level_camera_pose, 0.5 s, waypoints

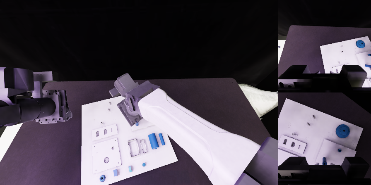R -22 494 203, -20 94 29, 80 -1 60, 38. L -284 399 183, -4 82 57, 100 1 6, 33. Camera 565, -2 81 58, 100 3 0
R494623301480594529580499560038 L429600296496582557600501506033

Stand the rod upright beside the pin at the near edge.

R494632301480594528580499560038 L429600296496582557600501507032
